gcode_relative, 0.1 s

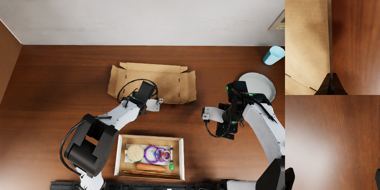R 262 -262 103, -1 0 -100, 97 -24 -1, 94. L 394 85 38, 49 2 -87, -87 6 -48, 3. Camera 42 55 868, 42 2 -91, 2 -100 -1

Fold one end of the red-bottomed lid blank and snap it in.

T1 G91 G1 X0.0 Y0.0 Z0.0 A0.0 B0.0 C0.0 S93.6
T2 G91 G1 X-14.8 Y0.8 Z0.3 A0.5 B3.2 C-1.0 S0.0
